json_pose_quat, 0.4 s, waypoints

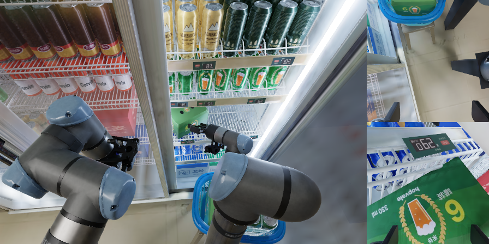R 662 -60 75, 64 63 -44, -41 76 50, 88. L 308 189 289, -5 -14 -99, -99 15 3, 87. Camera 73 2 890, 60 0 -80, -1 -100 0
{"right": {"position": [0.662, -0.060, 0.075], "rotation": [0.412, -0.080, 0.843, 0.336], "gripper": 0.088}, "left": {"position": [0.308, 0.189, 0.289], "rotation": [0.067, 0.650, -0.756, 0.037], "gripper": 0.087}}

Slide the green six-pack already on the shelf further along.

{"right": {"position": [0.689, -0.045, 0.081], "rotation": [0.423, -0.052, 0.845, 0.322]}, "left": {"position": [0.301, 0.181, 0.284], "rotation": [0.090, 0.581, -0.808, 0.035]}}
